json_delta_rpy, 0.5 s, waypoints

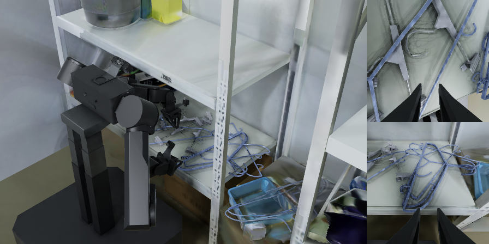R 194 -213 112, 91 2 -41, 2 -100 0, 23. L 398 17 76, 5 -32 -95, -20 -93 30, 24. Camera -833 -1286 1410, 57 57 -59, 71 -70 0

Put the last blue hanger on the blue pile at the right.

{"right": {"position": {"x": 0.0, "y": 0.1, "z": 0.1}, "rotation": {"roll": 0.0, "pitch": -0.1, "yaw": 0.1}, "grip": 0.24}, "left": {"position": {"x": -32.5, "y": 89.4, "z": -9.1}, "rotation": {"roll": 0.3, "pitch": -1.4, "yaw": -2.6}}}
